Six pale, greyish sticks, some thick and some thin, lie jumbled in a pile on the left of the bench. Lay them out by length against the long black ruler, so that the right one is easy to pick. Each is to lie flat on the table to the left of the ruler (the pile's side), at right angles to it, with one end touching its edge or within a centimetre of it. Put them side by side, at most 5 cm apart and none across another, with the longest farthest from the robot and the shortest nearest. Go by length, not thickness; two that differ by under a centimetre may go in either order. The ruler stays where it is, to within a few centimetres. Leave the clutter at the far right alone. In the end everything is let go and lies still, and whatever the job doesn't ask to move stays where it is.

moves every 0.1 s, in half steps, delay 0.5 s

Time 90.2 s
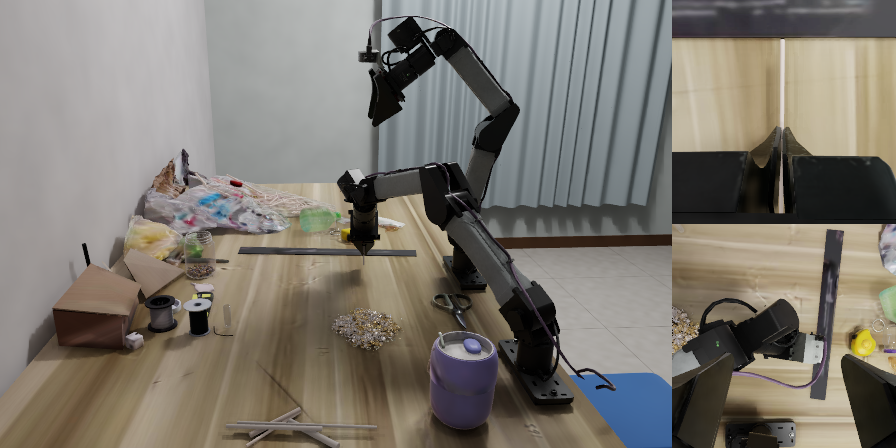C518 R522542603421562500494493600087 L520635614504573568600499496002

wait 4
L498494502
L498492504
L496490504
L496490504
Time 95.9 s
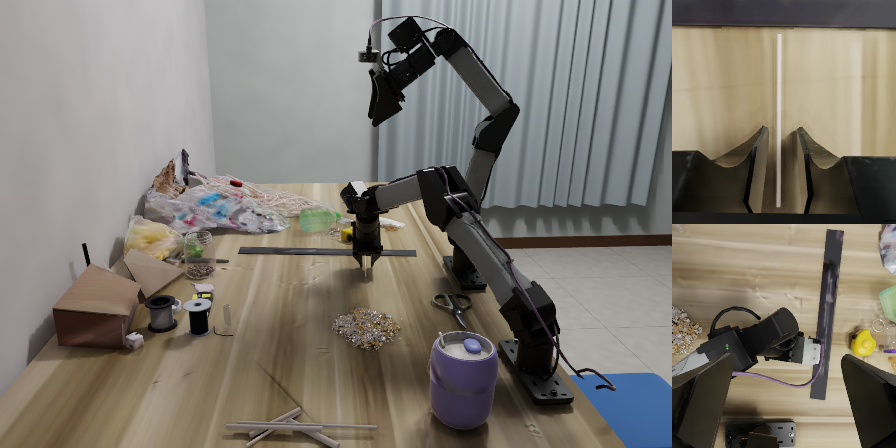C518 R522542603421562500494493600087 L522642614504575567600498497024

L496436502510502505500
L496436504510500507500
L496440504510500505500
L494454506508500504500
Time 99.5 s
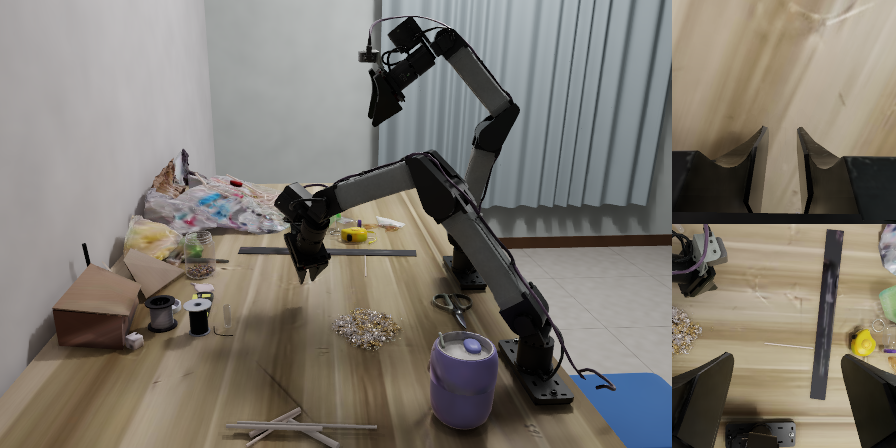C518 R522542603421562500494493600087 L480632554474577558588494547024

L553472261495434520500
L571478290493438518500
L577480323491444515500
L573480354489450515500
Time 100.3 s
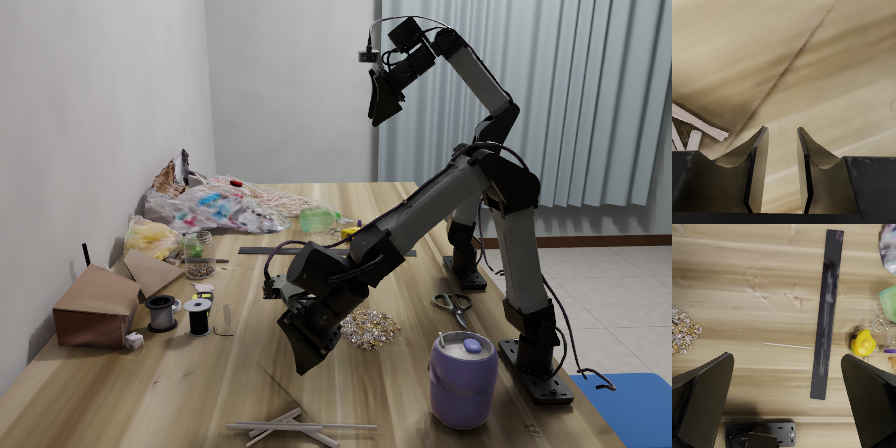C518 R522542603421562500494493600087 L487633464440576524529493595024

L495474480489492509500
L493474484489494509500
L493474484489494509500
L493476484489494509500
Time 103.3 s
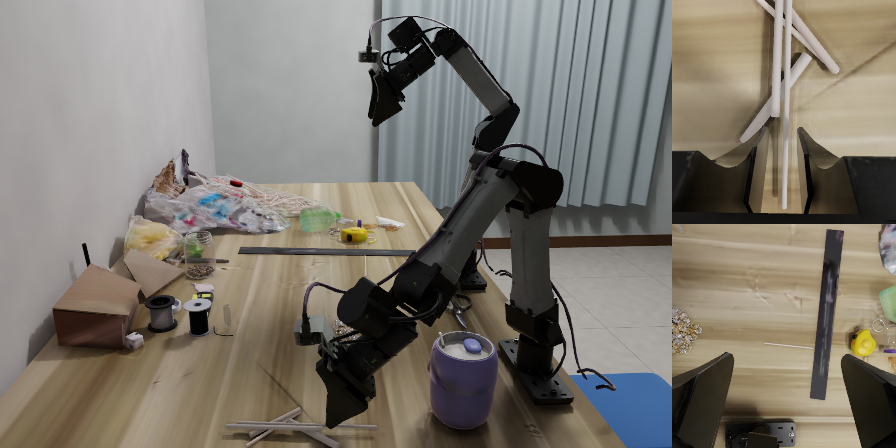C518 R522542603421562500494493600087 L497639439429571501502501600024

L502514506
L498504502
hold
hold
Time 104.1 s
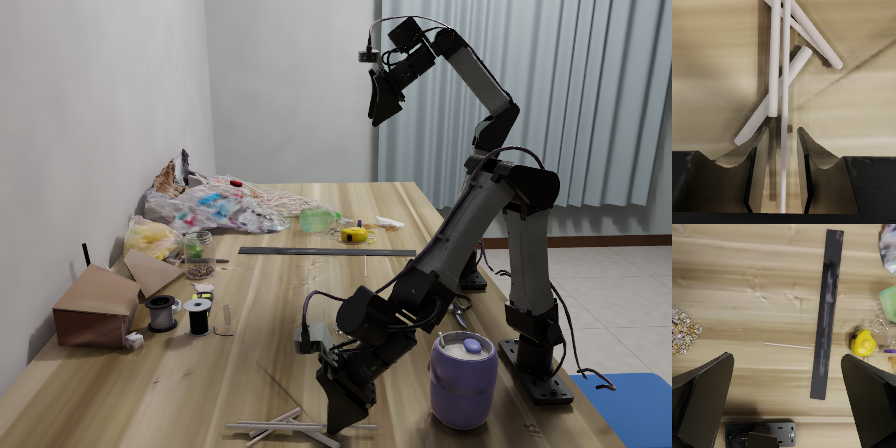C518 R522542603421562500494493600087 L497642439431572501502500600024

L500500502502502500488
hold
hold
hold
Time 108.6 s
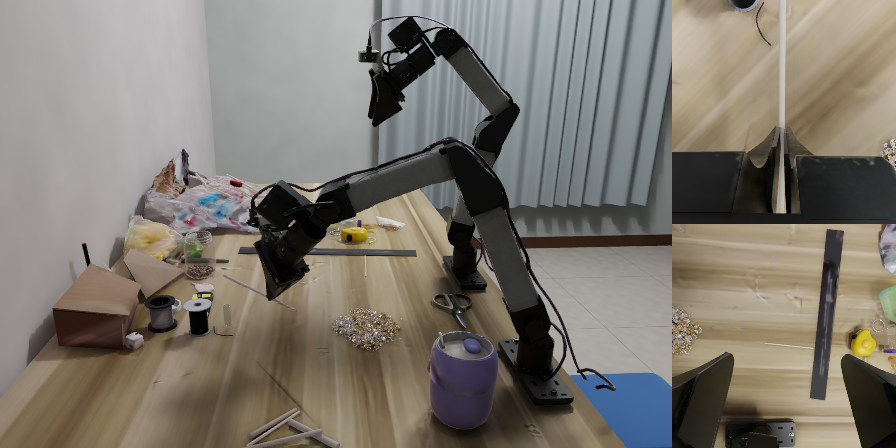C518 R522542603421562500494493600087 L467617512448571547571505570003

L610572669497552484497
L609570645497548484497
L607570647497546486497
L623576642495546486497
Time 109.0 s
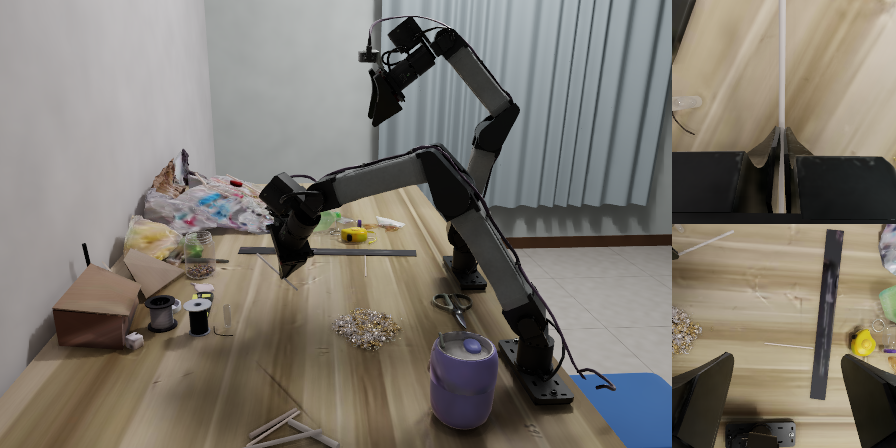C518 R522542603421562500494493600087 L471621546464571560589506546004

L619572614495540484497
L586562566495528484497
L545550523495516486497
L516546497495506488497
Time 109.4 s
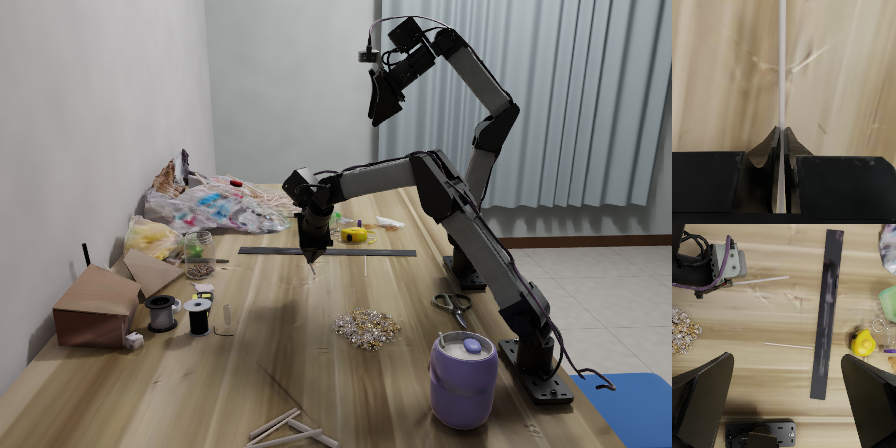C518 R522542603421562500494493600087 L485625576483571568598506519004

L513546491495504488497
L513548491495502486497
L513548491495502486497
L513548491495502486497
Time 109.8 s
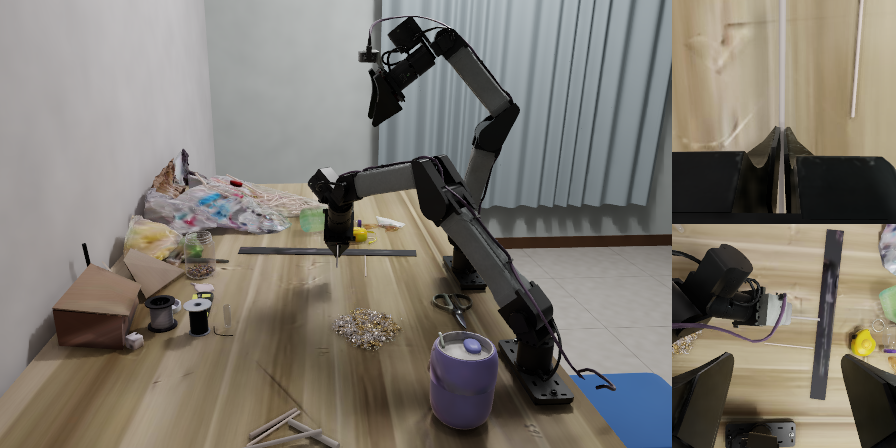C518 R522542603421562500494493600087 L502629596497572570600505499004

L513544491495502488497
L511532491495502490497
L508516495496500494497
L506506496
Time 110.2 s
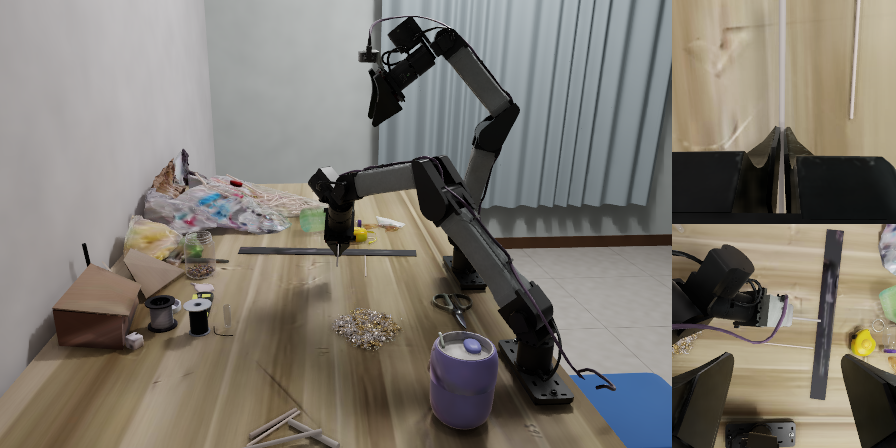C518 R522542603421562500494493600087 L502629596498572570600505498004

hold
hold
hold
L504514502
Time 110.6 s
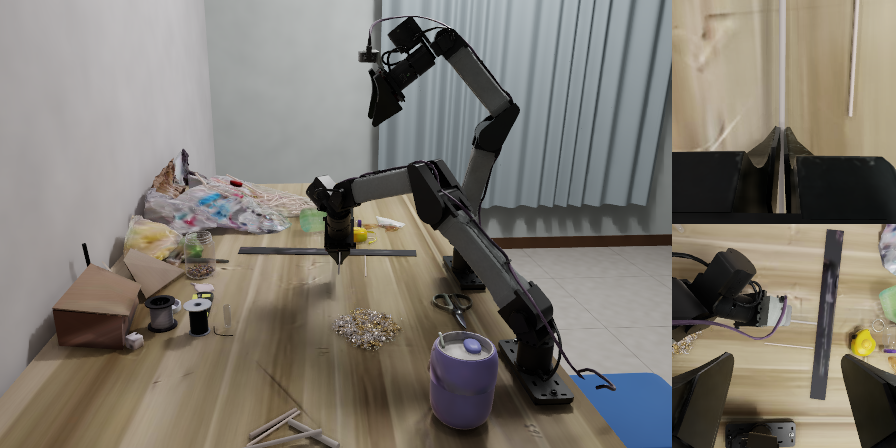C518 R522542603421562500494493600087 L503634595502573568600500497004

L506524506
L508532506498500500497
L505532512
L501530514
L499528516
L499526516
L497524516502500506497
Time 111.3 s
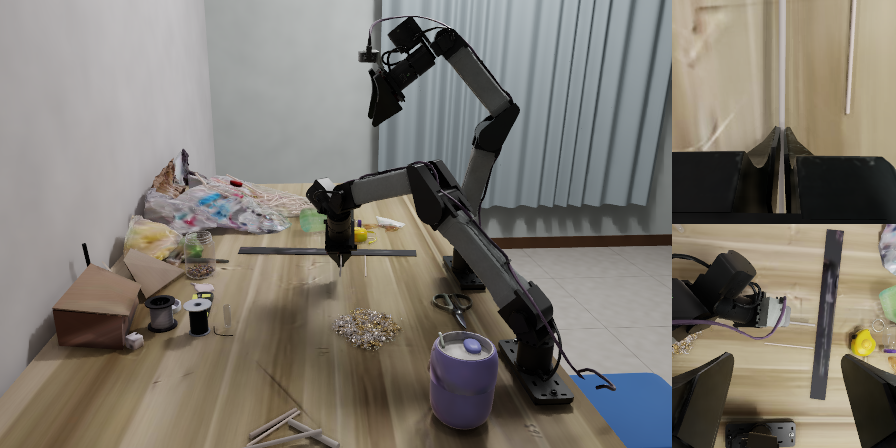C518 R522542603421562500494493600087 L504636595504574567600498497004

L497526516
L497520516
L499516514
L499512514
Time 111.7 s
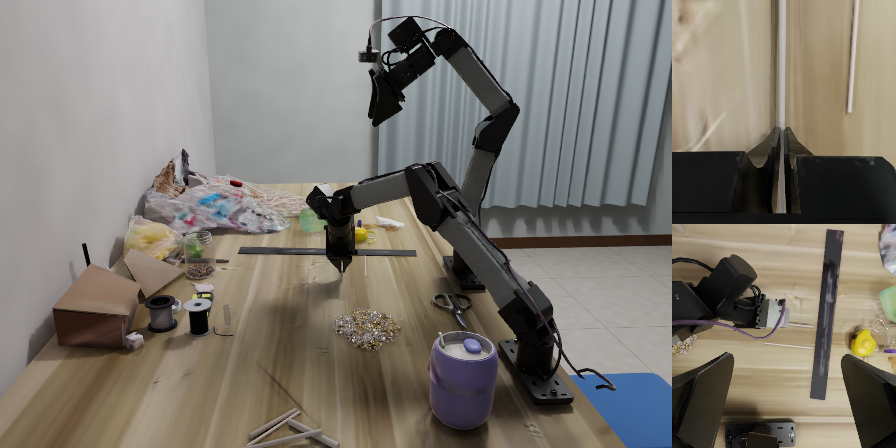C518 R522542603421562500494493600087 L504640594505575566600496497004

L499510514502500506497
L499508514502500506497
L499508514502500506497
L499508512
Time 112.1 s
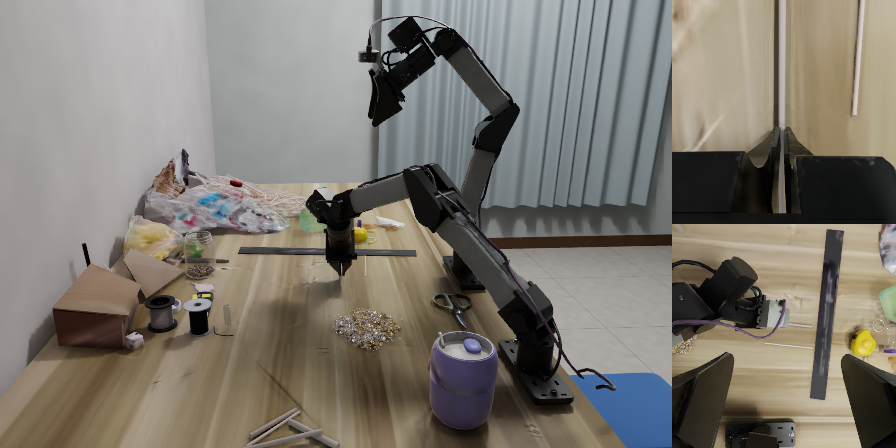C518 R522542603421562500494493600087 L504642594505575566600496497004

L497506508
L496504504
L494504498
L494502496
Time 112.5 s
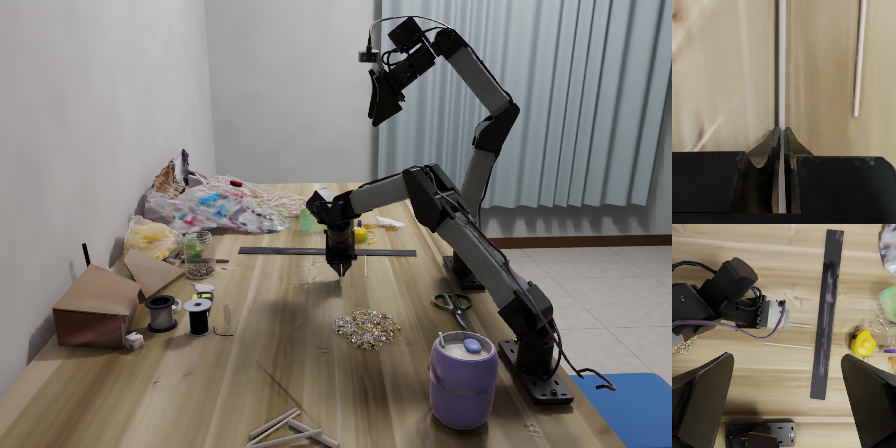C518 R522542603421562500494493600087 L504642595504575566600497497004

L498502496
hold
hold
hold
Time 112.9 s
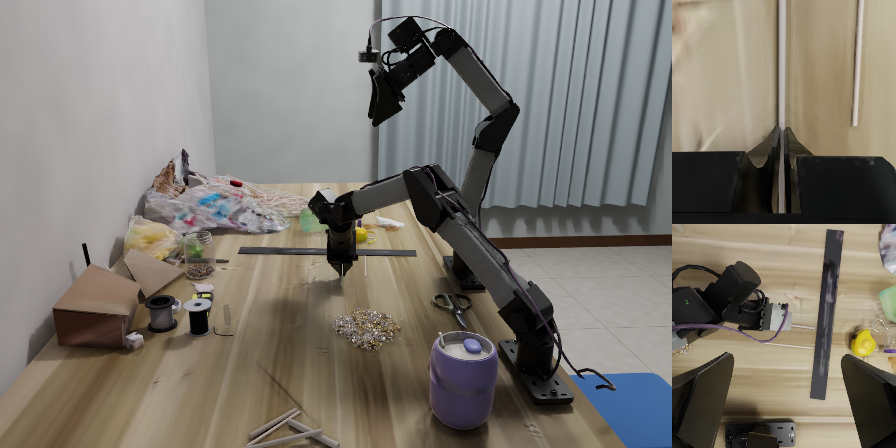C518 R522542603421562500494493600087 L505643596504574567600499496004

L500500498498500500523
L500500498498500500523
L500500498500500498518
hold
hold
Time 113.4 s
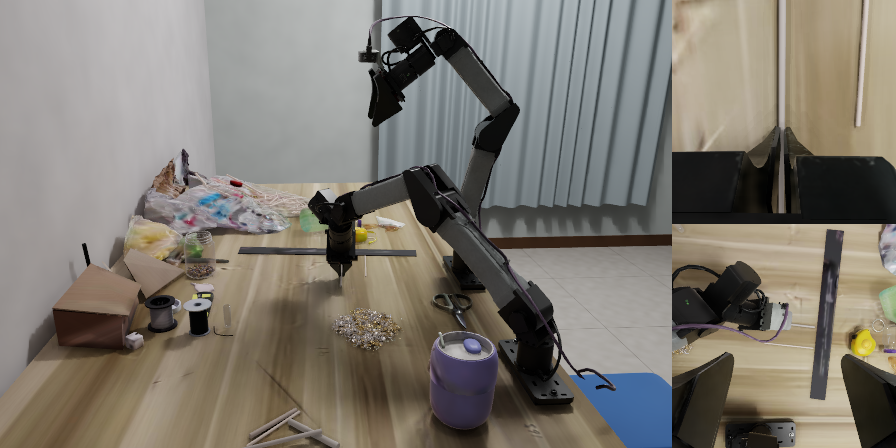C518 R522542603421562500494493600087 L504643596503574567600499497004

hold
hold
L502466496
L502434494
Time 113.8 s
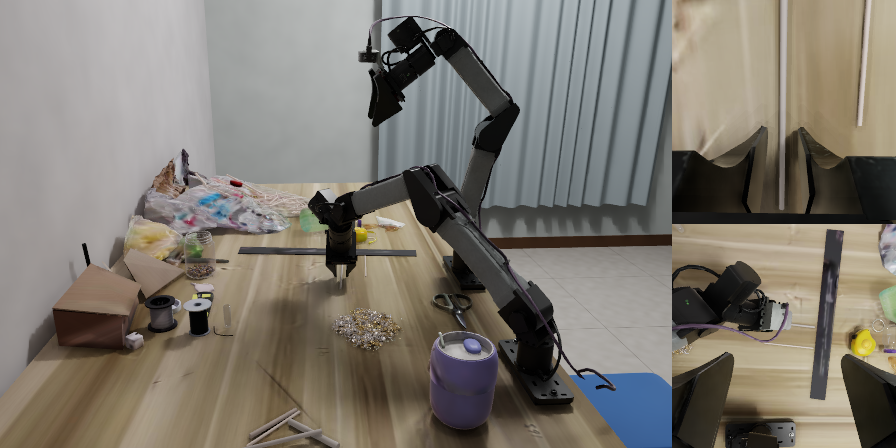C518 R522542603421562500494493600087 L504643596502575567600500497025

L503402492
L500374496
L500392494
L504418492
L507444488
L504446492
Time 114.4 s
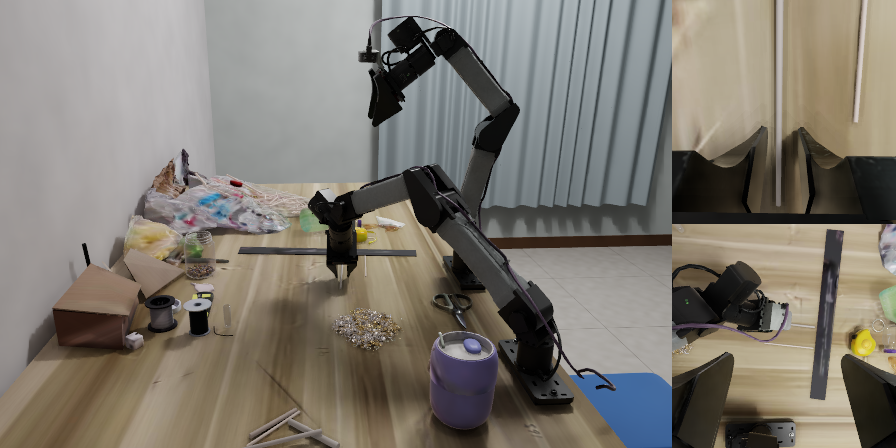C518 R522542603421562500494493600087 L505642596503576565600498497025

L500444496506502504500
L498442498508502506500
L496442500508502506500
L494446504508500506500
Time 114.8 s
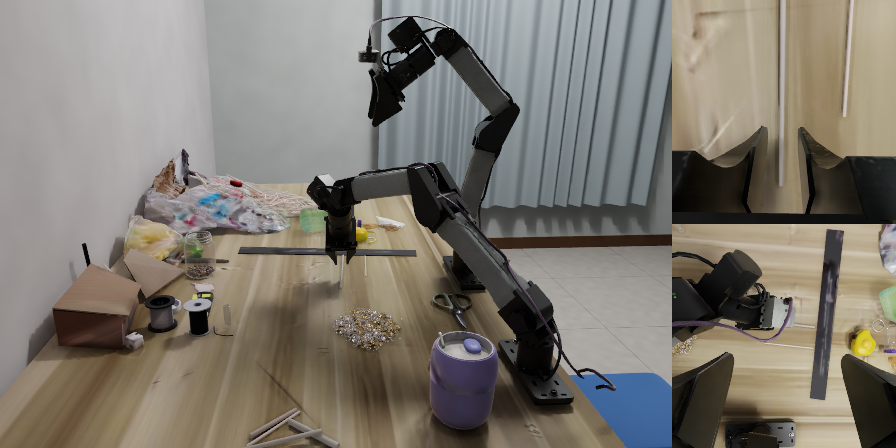C518 R522542603421562500494493600087 L504634596504576565600497497025

L494460504508502504500
L498484502
hold
L502512500
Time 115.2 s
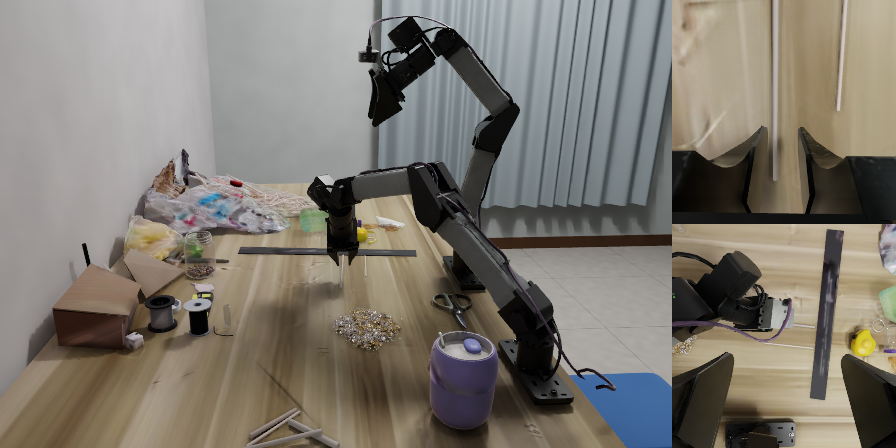C518 R522542603421562500494493600087 L506634595505577564600496497025

L504512500
L502512500
L502512500
L502512500
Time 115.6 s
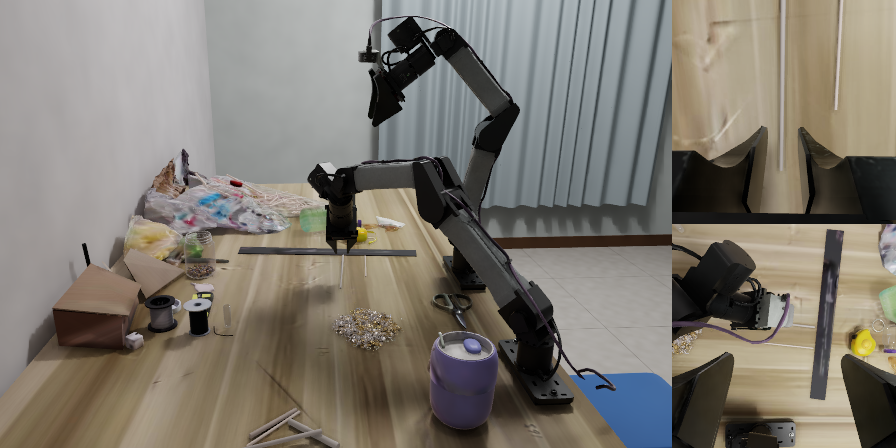C518 R522542603421562500494493600087 L504626595503574567600499497025

L502512500
L502512500
L502512500
L502512500
L502512500
L502512500
L502510500
L502510500
L502510500
L493510492498496500500
L468510468496486500500
L430510427496472500500
L385502381496452500500
L346490330496434504500
L325466291497418510500
L369444351501438516500
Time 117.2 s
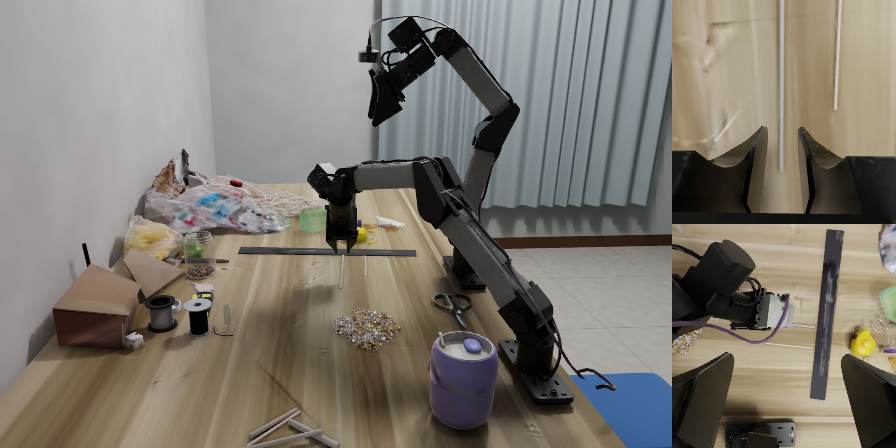C518 R522542603421562500494493600087 L505627595503574567600499496025

L374432334501432520500
L378434300499422522500
L387446234495404518500
L403450285495422518500
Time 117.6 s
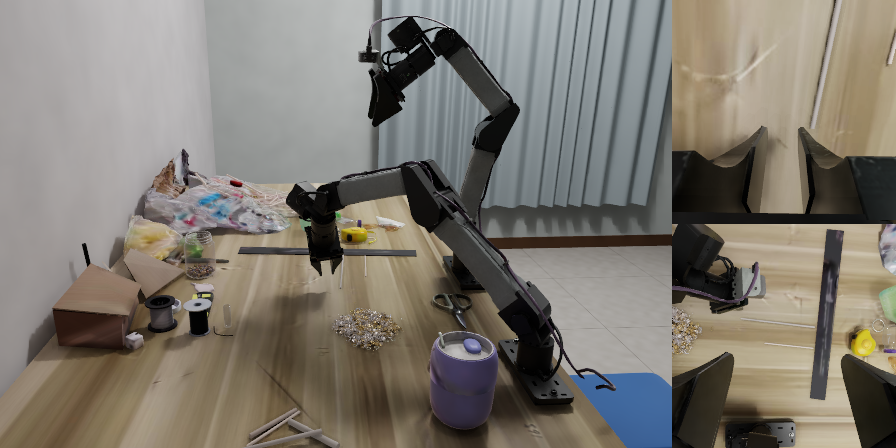C518 R522542603421562500494493600087 L491636574496579562598491518025

L415448260495414520500
L442450250493410520500
L476454214493400518500
L474448276493422520500
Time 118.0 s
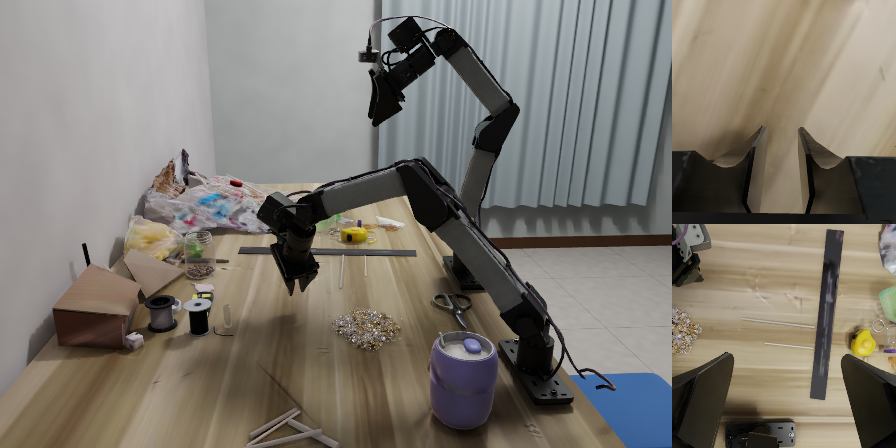C518 R522542603421562500494493600087 L475634544476580555586491551025

L490446273491420521500
L512448284489420521500
L542456276489414519500
L553454267487412519500
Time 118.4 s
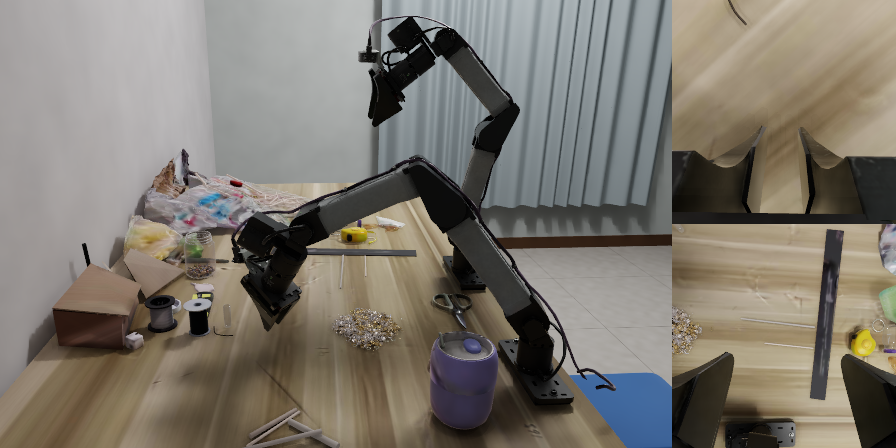C518 R522542603421562500494493600087 L466635504457582537556492583025

L551450295487420521500
L538450350485438521500
L518450403485458519500
L497450446485474517500
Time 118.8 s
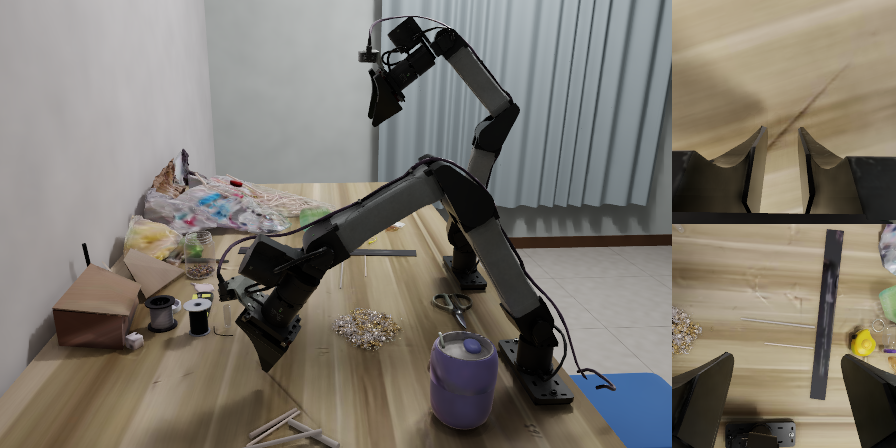C518 R522542603421562500494493600087 L470636468447583516519493598025

L486450465487484517500
L484452473487488515500
L486454475487488515500
L486454473487488515500
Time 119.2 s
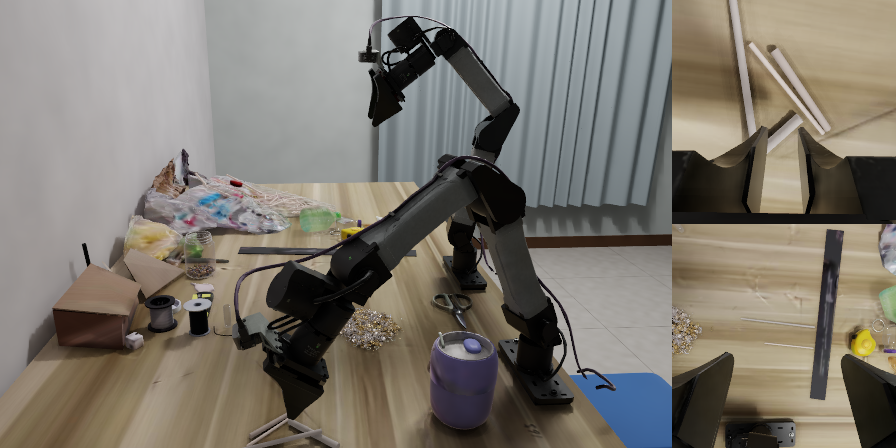C518 R522542603421562500494493600087 L482636439445583494482495598025

L486454473487488515500
L487458477487492513500
L491470483491494509500
L497490490496496504500
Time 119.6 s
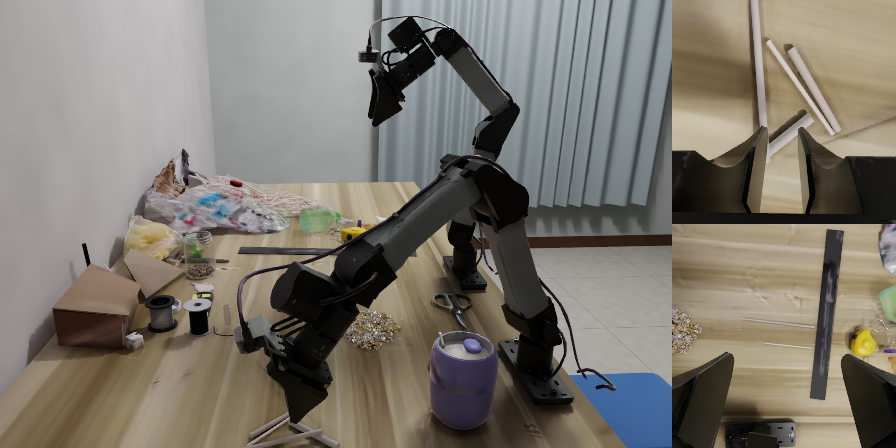C518 R522542603421562500494493600087 L482636437444582492478495598025

L500504496
L504510500
L504508500
L502508502
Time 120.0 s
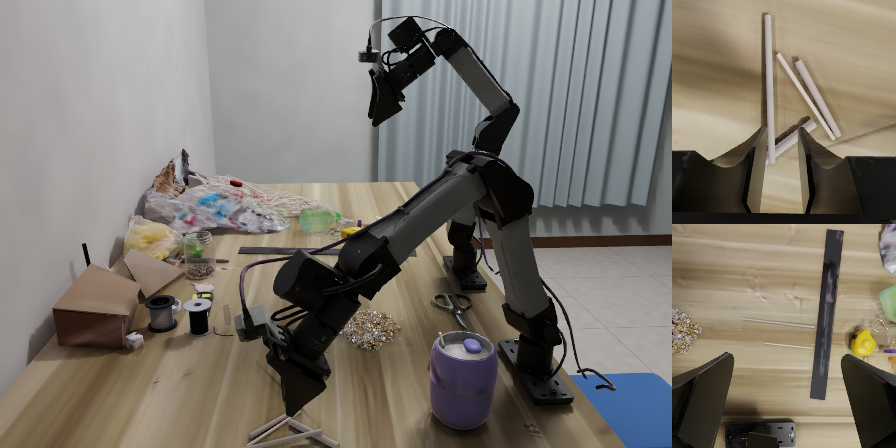C518 R522542603421562500494493600087 L481630435440578486475498597025

L500506500
L500504500
L500504500
L500504500
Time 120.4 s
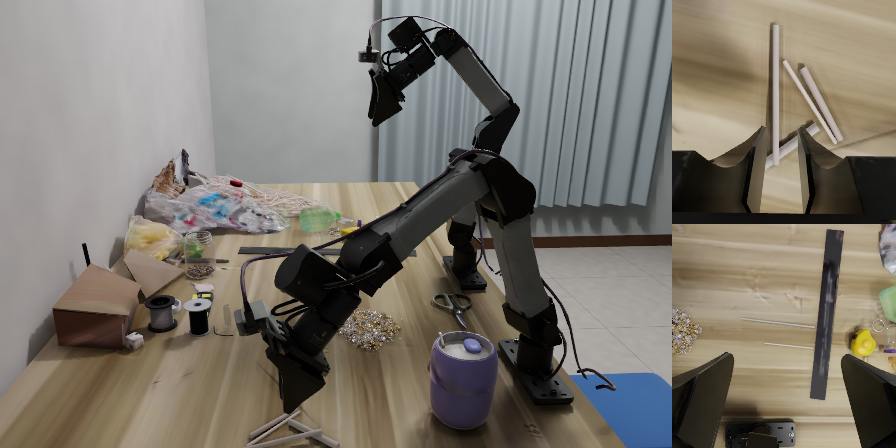C518 R522542603421562500494493600087 L480629434439577484474500596025

L500504500
L500504502
L500504502
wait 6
L496526496
L495542492
L493554490
L493554488498498500500
L493546488
L493538490
L495528492
L496526494
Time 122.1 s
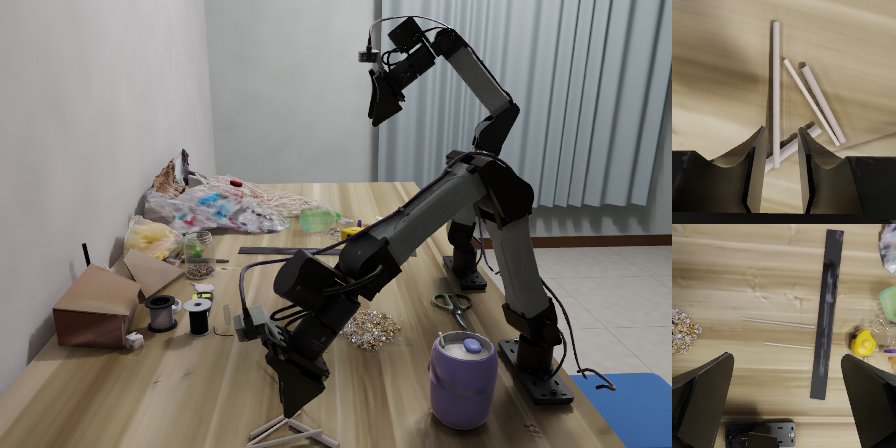C518 R522542603421562500494493600087 L480632433440578484473499596025

L496526494
L496530494
L496534496
L498532496
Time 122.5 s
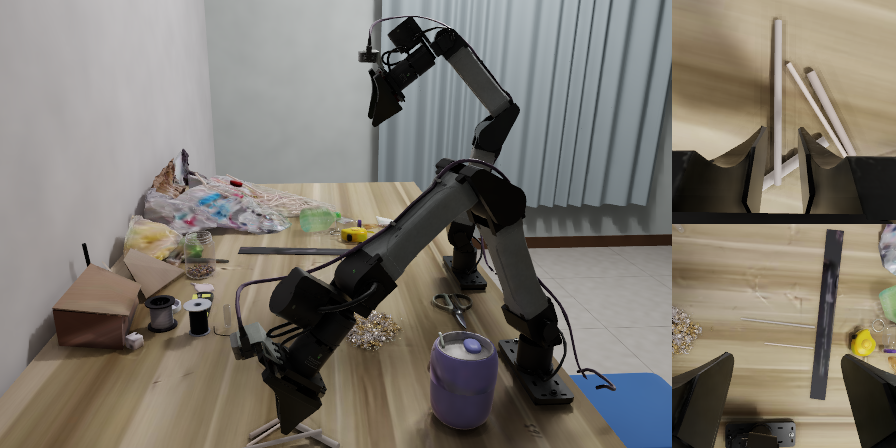C518 R522542603421562500494493600087 L479638432440578484473499596025

L498524496
L500516496
L502514496
L502514498
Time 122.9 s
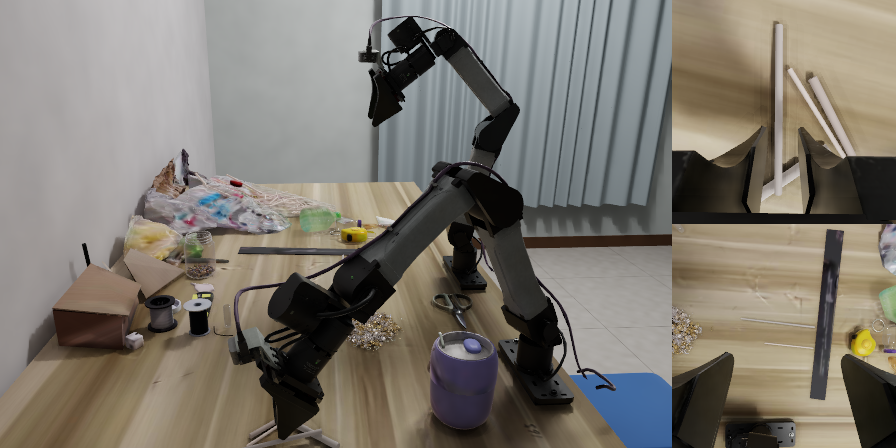C518 R522542603421562500494493600087 L478640432439578484473499596025

L502514498
L504514498
L504510498
L502506498
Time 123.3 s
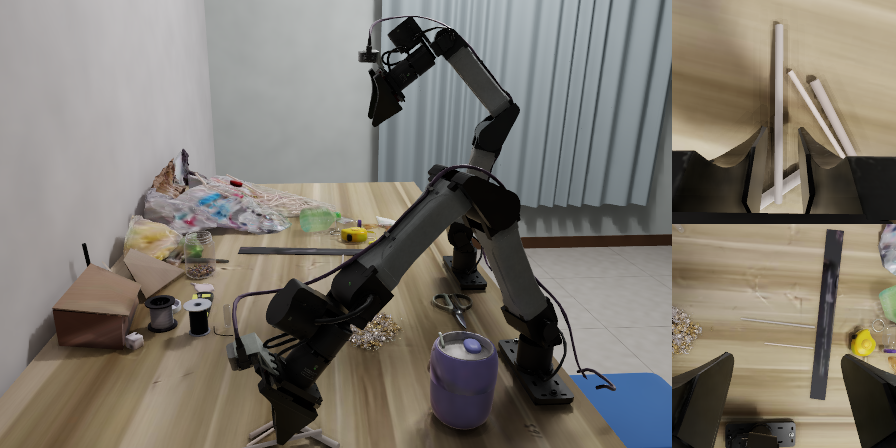C518 R522542603421562500494493600087 L477641432439578484473499596025

hold
hold
hold
hold
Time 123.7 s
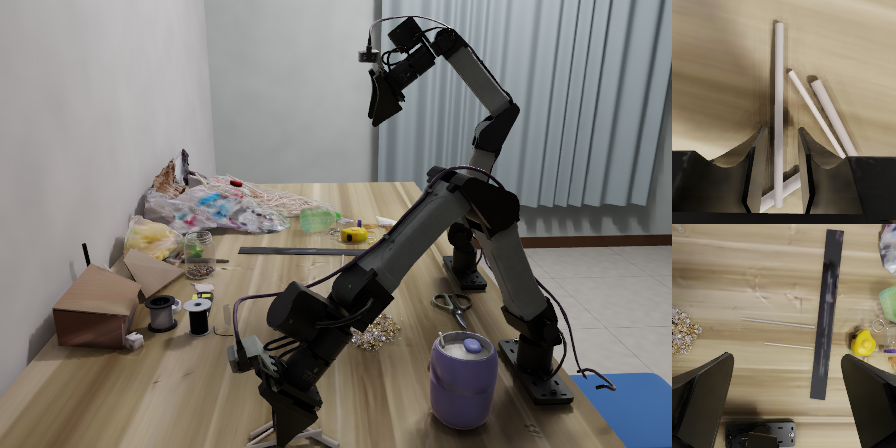C518 R522542603421562500494493600087 L478643432439578483473499596025

L500500500500500500474
L502500500500500500474
L500500500500500500488
L500500500500500500495
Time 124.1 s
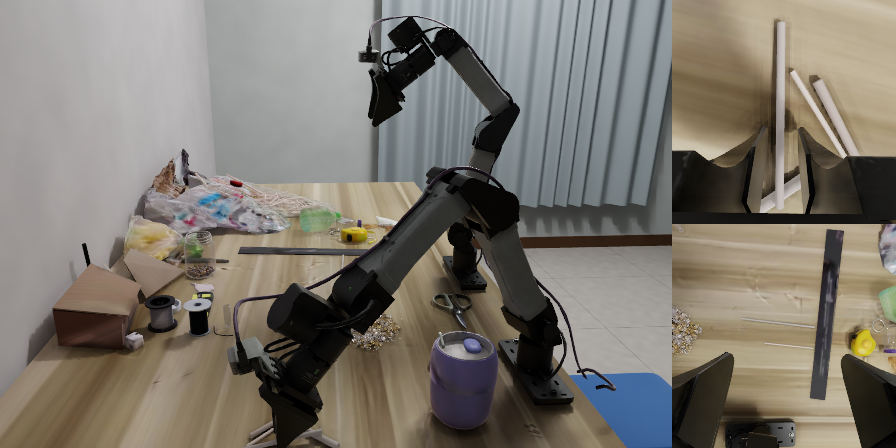C518 R522542603421562500494493600087 L477643431439577483473500596025

L500500500500500500495
L500500500500500500495
L502454500
L500410500
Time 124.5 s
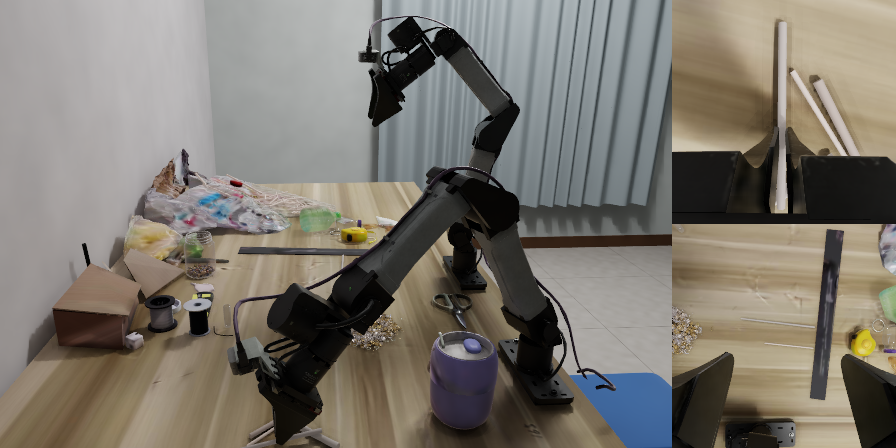C518 R522542603421562500494493600087 L478643431439577483473500596006

L500366500
L500326500
L502346502
L510344505
L519352509
L521386509
L521414511
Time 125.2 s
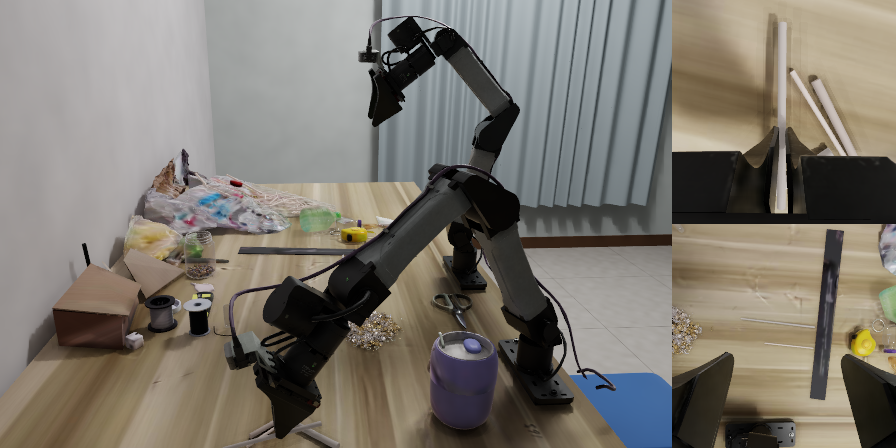C518 R522542603421562500494493600087 L477637431441579484473499596006

L529450514
L525460512
L517454509
L512452507
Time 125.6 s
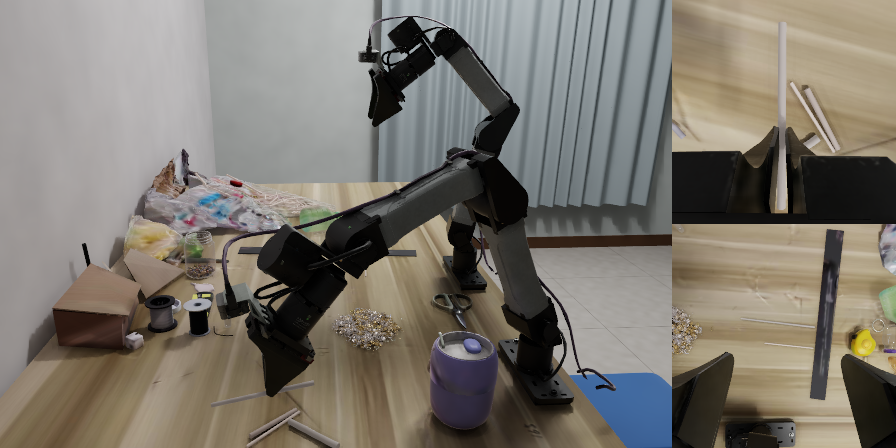C518 R522542603421562500494493600087 L474618430438577483473500596006

L508452504
L502456502498500506495
L500474500
L500494500
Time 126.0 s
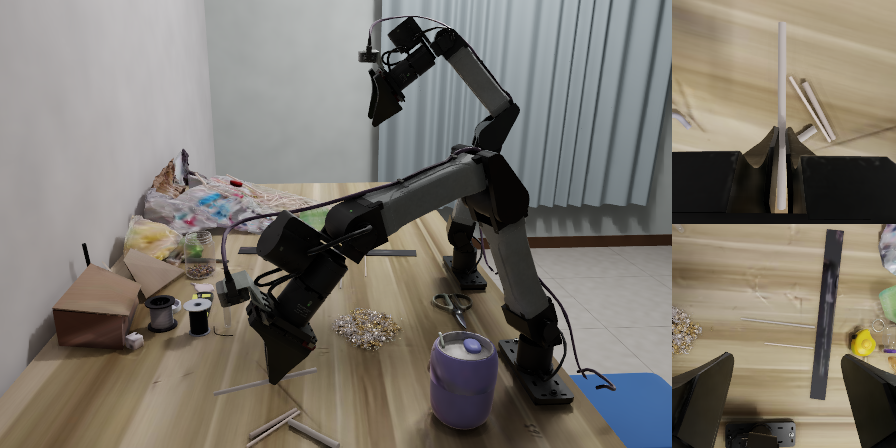C518 R522542603421562500494493600087 L476615431441579484473499596006

L500510500
L500512500
L498510500
L498510500
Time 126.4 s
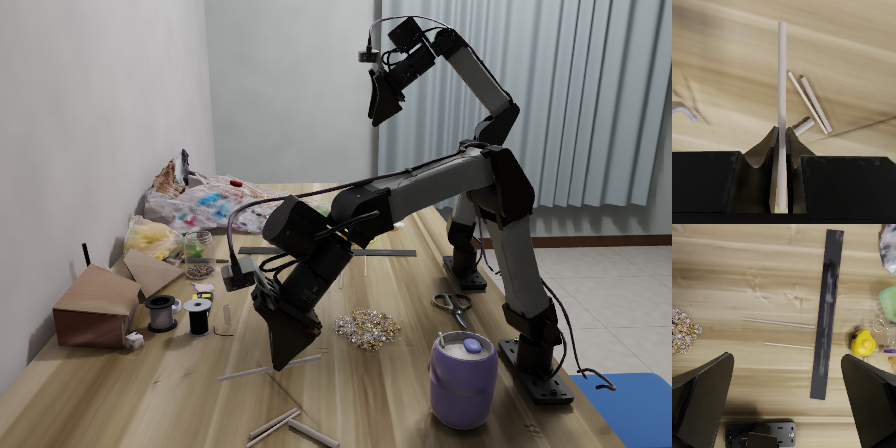C518 R522542603421562500494493600087 L477609431439577483473500596006

L498510500
L498510500
L498510500
L498510500
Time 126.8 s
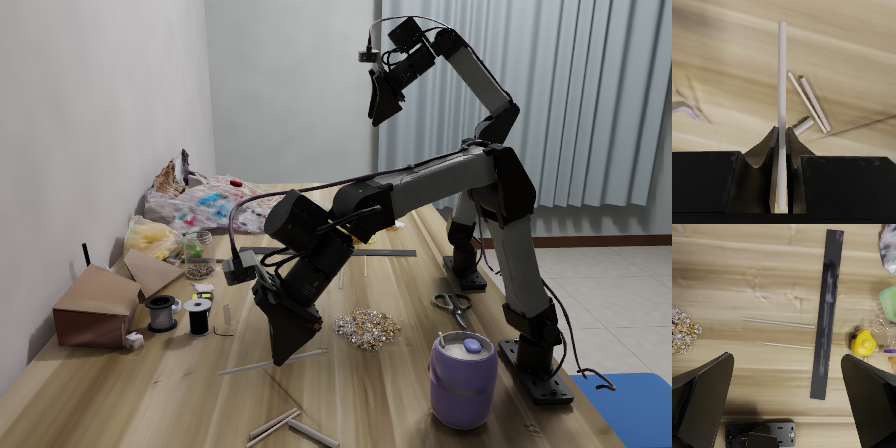C518 R522542603421562500494493600087 L478608431439577483473500596006

L498508500
L498508500
L498508500
L498508500
L498508500
L498508500
L498508500
L498506500
L494504508500504500495
L478504531500512502495
L456506569500524502495
L431510614500540502495
L407510668500556504495
L400510714500570506495
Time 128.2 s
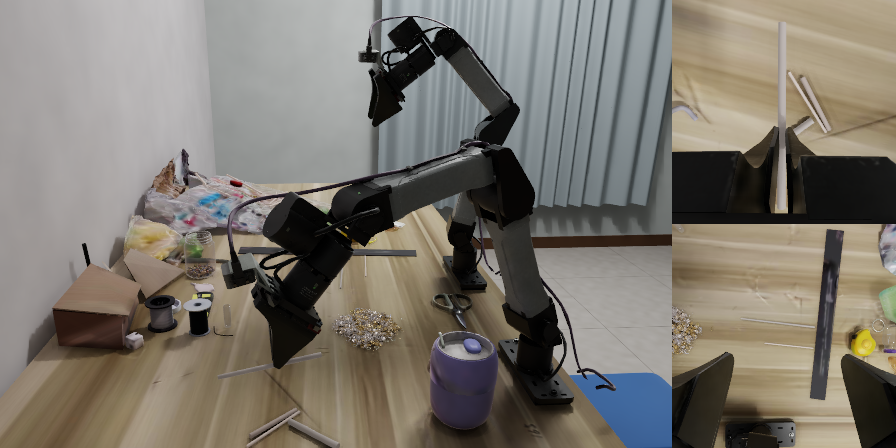C518 R522542603421562500494493600087 L478609431440578483473500596006

L410512753502580506495
L424516786504588506495
L453508705506566506495
L474512721508570504495
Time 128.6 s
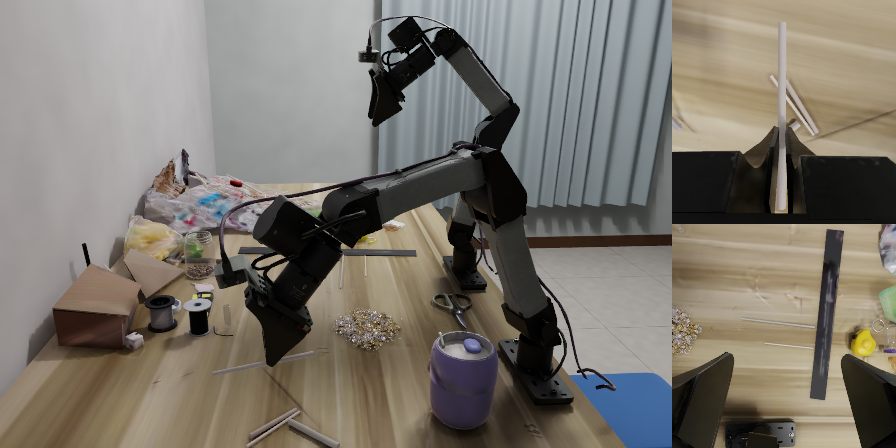C518 R522542603421562500494493600087 L472612440440579489482500598006

L496516752508576504495
L516522812508592506495
L530520756508574503495
L559524766508578503495
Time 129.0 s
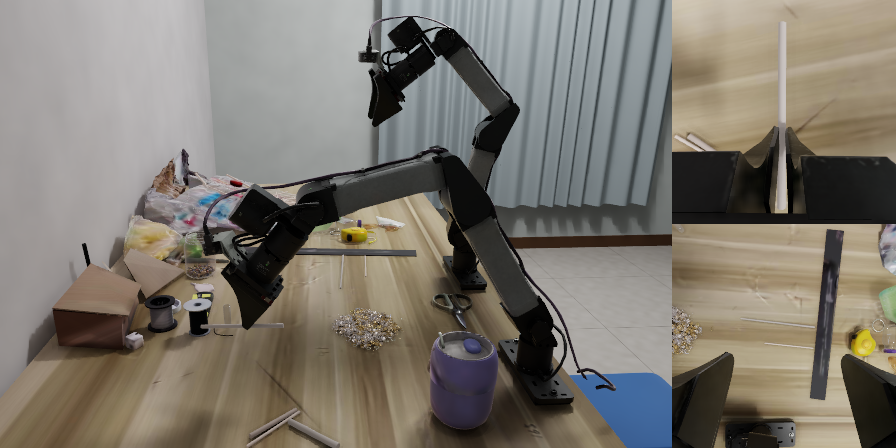C518 R522542603421562500494493600087 L459617480440579512521501598006

L582522760510580503495
L608524781510588505495
L599520717508570501495
L629526717508572499495
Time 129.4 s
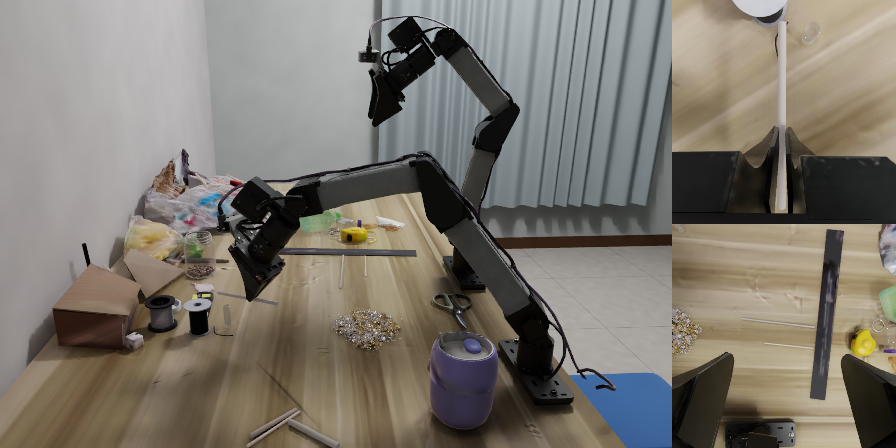C518 R522542603421562500494493600087 L457621518447578534555501583006

L642524699510570499495
L656526696510570499495
L676530691508572497495
L672526667508566497495
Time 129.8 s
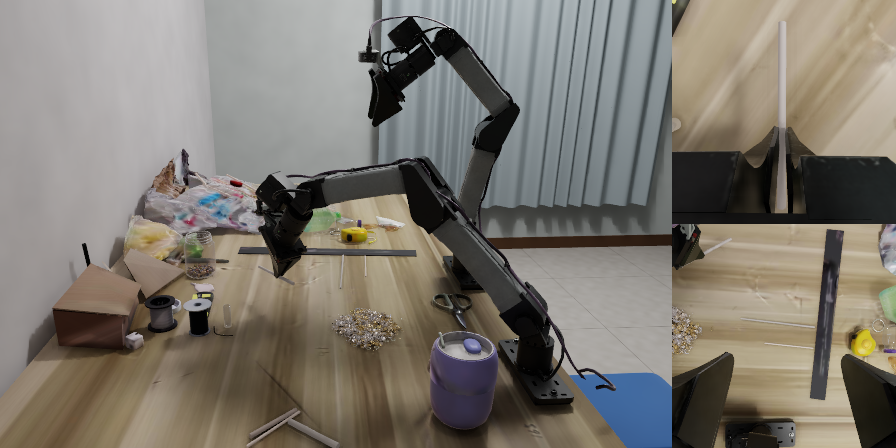C518 R522542603421562500494493600087 L469626559463576553583501556006

L641516621508552497495
L592506568506536494495
L542498529506520494495
L517494511504512496495
